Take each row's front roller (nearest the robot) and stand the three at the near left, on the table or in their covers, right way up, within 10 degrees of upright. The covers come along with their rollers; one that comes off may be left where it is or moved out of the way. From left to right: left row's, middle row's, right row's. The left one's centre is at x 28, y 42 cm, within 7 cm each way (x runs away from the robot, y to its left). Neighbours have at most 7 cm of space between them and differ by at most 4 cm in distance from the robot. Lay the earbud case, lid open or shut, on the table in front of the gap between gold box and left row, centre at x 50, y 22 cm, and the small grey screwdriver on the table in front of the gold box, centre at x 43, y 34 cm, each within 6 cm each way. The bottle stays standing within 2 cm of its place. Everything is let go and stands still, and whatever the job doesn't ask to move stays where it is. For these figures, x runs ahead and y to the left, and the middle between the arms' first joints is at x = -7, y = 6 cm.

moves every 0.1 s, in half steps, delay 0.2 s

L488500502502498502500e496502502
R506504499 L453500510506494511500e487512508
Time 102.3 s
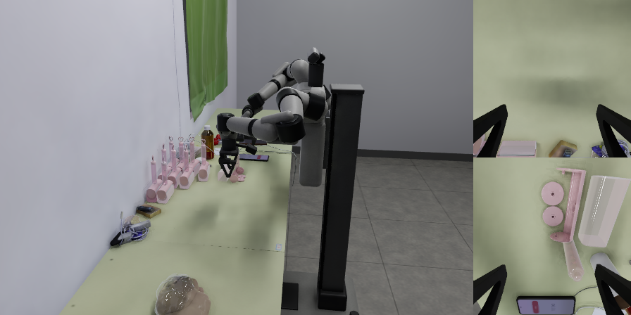C520 R501676749501600501401501516089e560589795 L488666654502600496492496400089e539600590

R506504499 L410496522511490521500e474522515
R504502499 L371488535516488530500e457526528
R504502499 L349482550517488536500e443522540
L343476567515494538500e430514553
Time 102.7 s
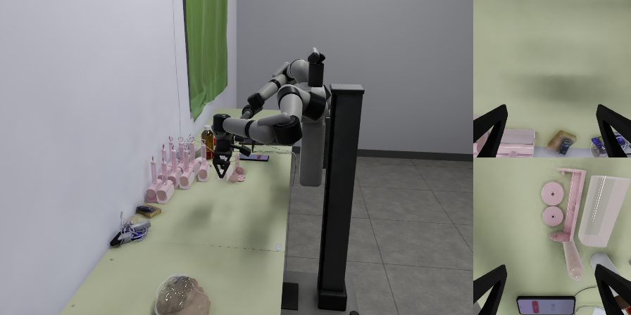C520 R501676749501600501401501516089e560589795 L478667656494600500497500400089e535602592

L347468582509502539500e422504567
L356462591503508540500e421490575
L375458595499514538500e427478578
L401458589494516533500e439472574
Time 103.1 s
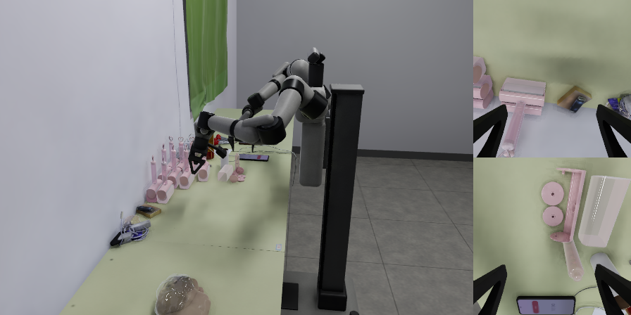C520 R501676749501600501401501516089e560589795 L449665666471595506499506400089e523604602

L425460572493514527500e456474562
L454470548496510519500e473482540
L479484523499506510500e488492518
L491496509
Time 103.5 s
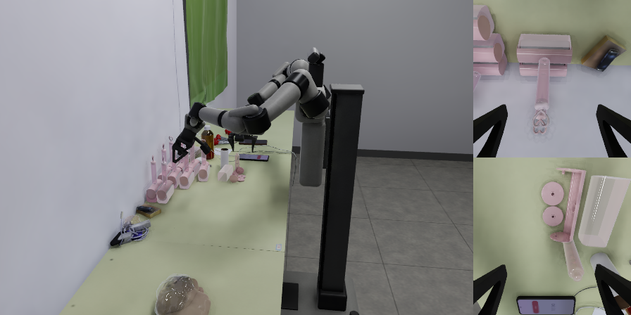C520 R501676749501600501401501516089e560589795 L431659680454588505489500401089e513600614

L494500501
L496500501
L496498502
L497498504
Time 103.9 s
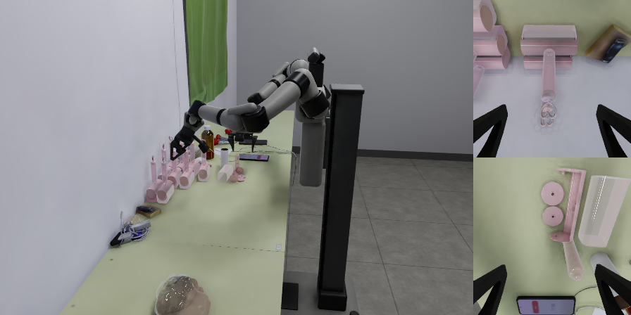C520 R501676749501600501401501516089e560589795 L430658682452587506488500401089e511599616

hold
hold
L492508503500500500492
L484518504500500500492
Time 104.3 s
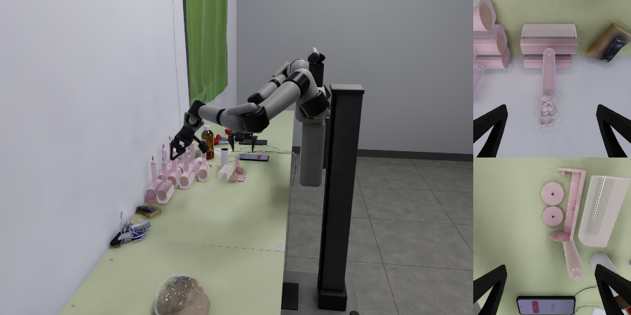C520 R501676749501600501401501516089e560589795 L430658682451587506488500401089e511599616

L483524506502500500485
L485526510502500498485
L485530508502500498485
L485526508500502498485
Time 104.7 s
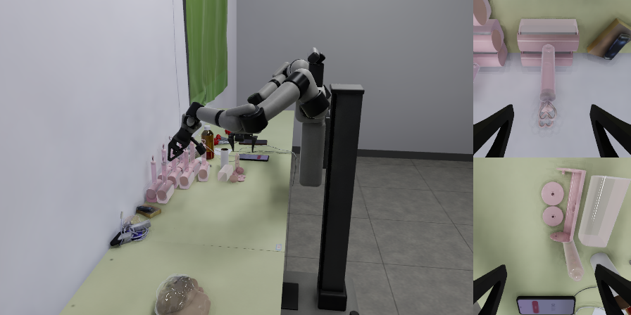C520 R501676749501600501401501516089e560589795 L426660682450586505489499401072e510601618

L487526510500502498487
L487526510500502498494
L487528510
L491524507
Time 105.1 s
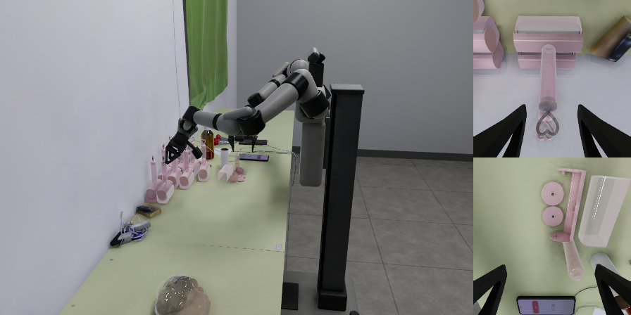C520 R501677749501600501401501516089e560589795 L422665683450586505489499401051e508604622

L491524507
L489524507
L487528506
L493524507
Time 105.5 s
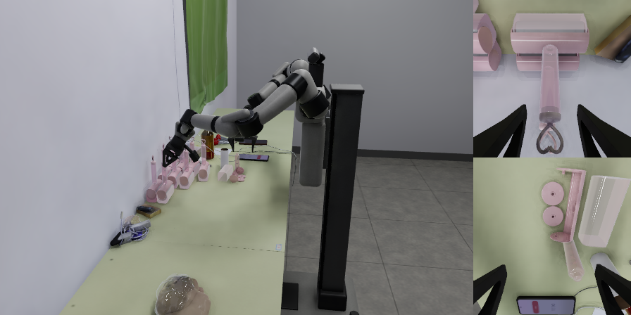C520 R501677749501600501401501516089e560589795 L419669684450586505489499401050e506606625

L493524507
L489526506
L486530504
L497522506502500498492
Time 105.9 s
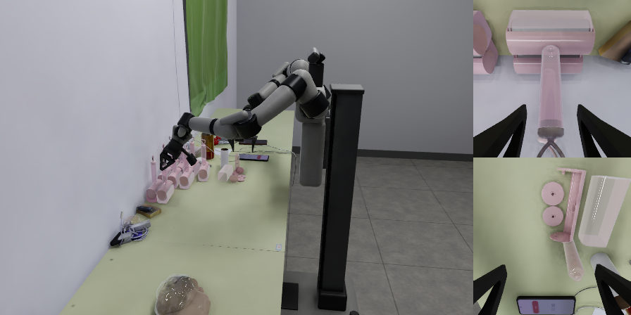C520 R501677749501600501401501516089e560589795 L416673684450586505488499401050e505608629

L505510507502502498492
L504504503502500498485
L502502504502500498485
L502502502502500498485
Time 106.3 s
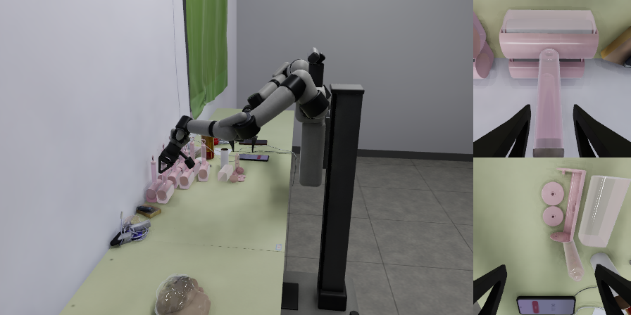C520 R501677749501600501401501516089e560589795 L414676684450587505489499401040e504610631

L504502503500502500485
L504504501500502498486
L504504501500500498487
L504504499500500498492
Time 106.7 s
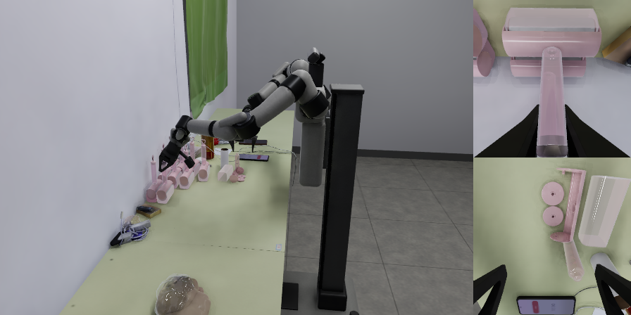C520 R501677749501600501401501516089e560589795 L414675685450586506488500401022e504610631

L502504500500500500492
L521474487500500500492
L541446475
L551426441
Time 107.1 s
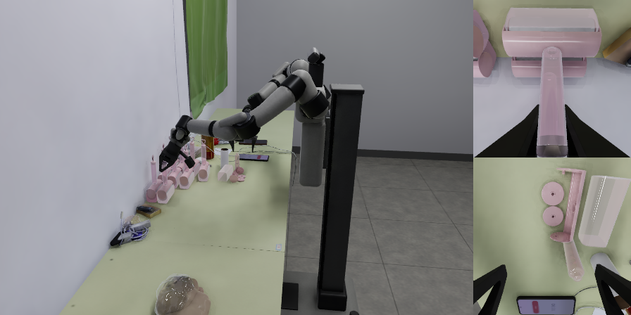C520 R501677749501600501401501516089e560589795 L415675685451587507488501401022e505609630

L545418412497496504490
L544418400497496504490
L546426405497496504490
L525452444
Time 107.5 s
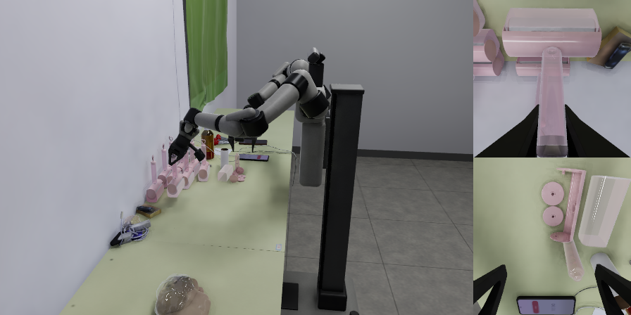C520 R501677749501600501401501516089e560589795 L427664676453588509486502401022e512602616

L503476477
L494490503
L497492504
L497492504
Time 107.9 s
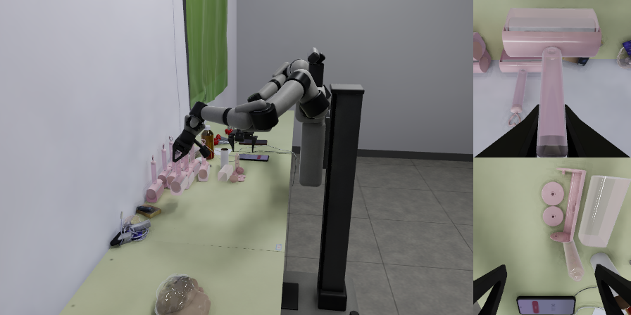C520 R501677749501600501401501516089e560589795 L432657666452587506487499401022e519595607

L496492502
L496492502
L496492501
L498496500
L500498500
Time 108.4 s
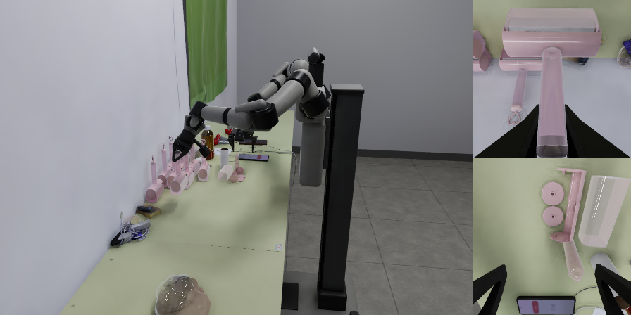C520 R501677749501600501401501516089e560589795 L432657666451587506488500401022e519594607

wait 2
L502506488e505494495
L512520454496500501490e522480483
L530538403490498503490e546462466
L550548354489496506490e574446452
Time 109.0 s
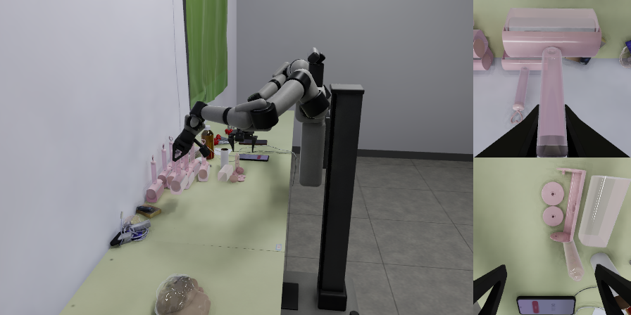C520 R501677749501600501401501516089e560589795 L433657666451587507487501401022e520593606

L575546331490498503490e594434450
L595536328e607432456
L609524345500500500490e611434466
L613514375504500499490e606444478
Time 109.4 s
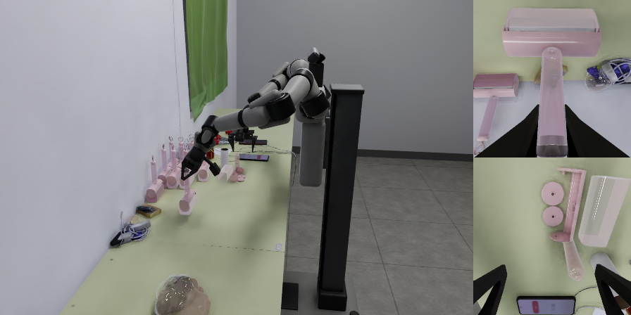C520 R501677749501600501401501516089e560589795 L446669640451587503487497401022e534584599

L597506407504500501490e587456489
L562498450504500501490e558472495
L522492481e524488499
L500492502
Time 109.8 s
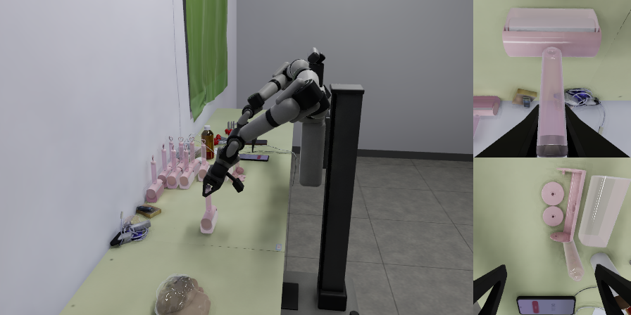C520 R501677749501600501401501516089e560589795 L468673617452588505489500401022e552574594

L496496502
hold
hold
hold
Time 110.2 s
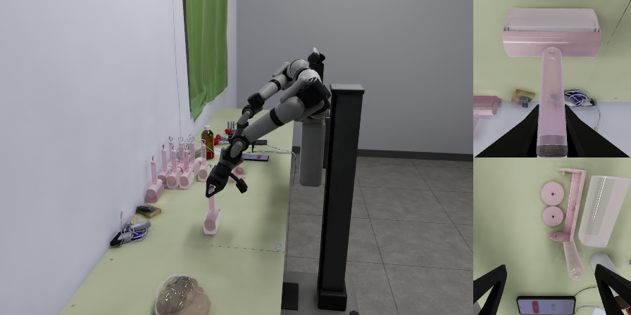C520 R501677749501600501401501516089e560589795 L469672616452587506489500401022e554573594

L500512502
L501524504
L501522504500502500490
L506524497
Re495482493 L503520494
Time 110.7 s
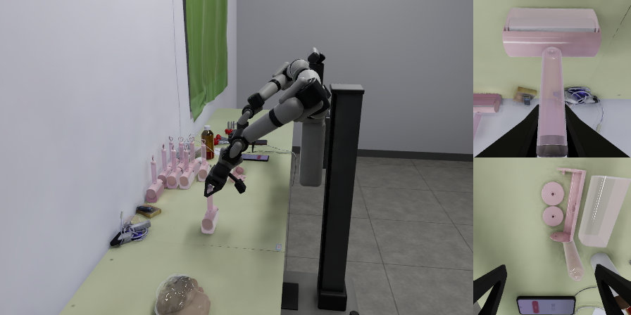C520 R501677749501600501401501516089e560589795 L468673617450586507487500401022e553573594

Re495482493 L503514494498498500529
R490494501 L506510497498500498529
R490496499 L505508495498500498521
R502504500 L505506495
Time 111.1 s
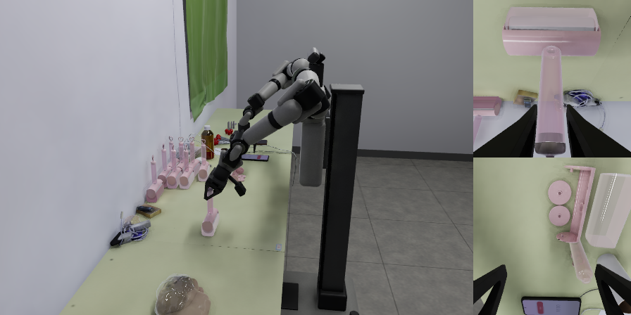C520 R502677749503600501401503517089e560587795 L468675617450586507487500401037e552574594

L505508495
L505508493
L506506497
R495472507500500500467 L518480496
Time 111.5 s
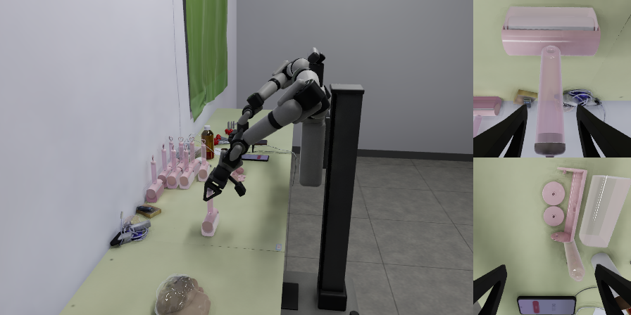C520 R501677749502600501401501516089e560587795 L468675617450586507486500401049e553574594

R488442514500500500467 L529456494
R469424538500500500480 L539432491
R450420553 L534418485
R448424563500500502500e521450489 L539414491
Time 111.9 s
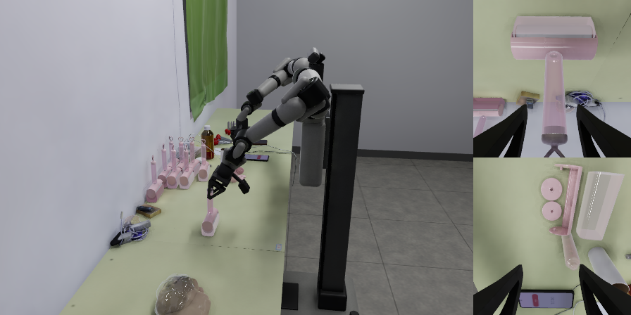C520 R499670751502600500401502515055e561583794 L472671617451587507486500401049e557571594

R450426565e519456490 L543414492
R447422561502500502500 L543414492
R445422559500498502500 L541414493
R451428557 L538414495
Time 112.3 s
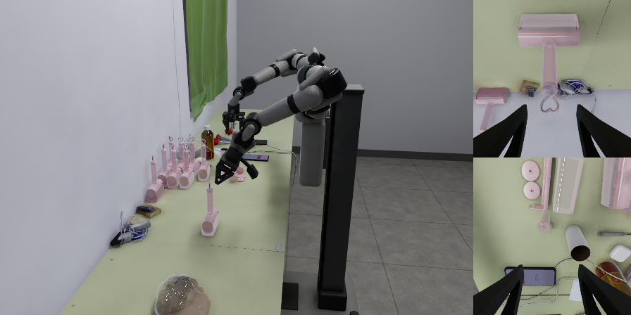C520 R489655762501600500401501514055e565575793 L480656615451587506486498401049e571565596

R453432556500500502500 L534412498
R474462532 L520446499
R493488507 L506478499
R503502496 L502496504
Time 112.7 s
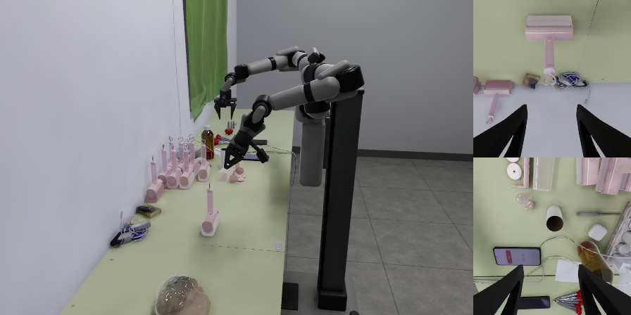C520 R479641773499600500401499514055e565572792 L487641614451587505487498401049e584562599

R505504495 L503498506
R506504497 L503498506
R504504498 L503498506
L502498504
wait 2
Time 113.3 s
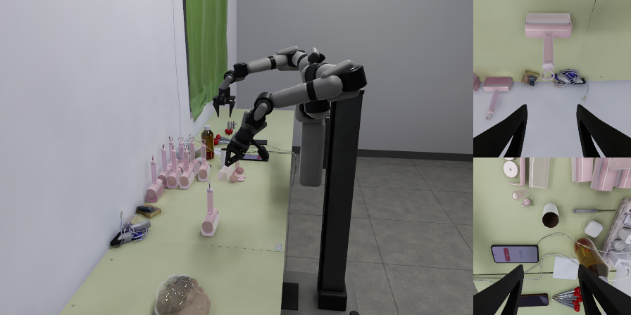C520 R478640774499600500401499514055e565571792 L488640614450587506487499401049e586562599

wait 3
R498502496e498500500
R493508491494502503500e494504501
R484520484487506506500e490508501
R473530479481510509500e484512500
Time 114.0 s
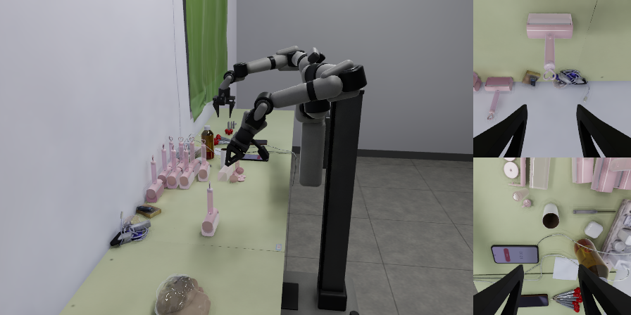C520 R478641773499600500401499513055e564572792 L488640614450587506487499401049e586562599

R464540474477514509500e476518501
R458546471471518510500e472524500
R452550468467524512500e470526500
R446552471468530514500e467530498
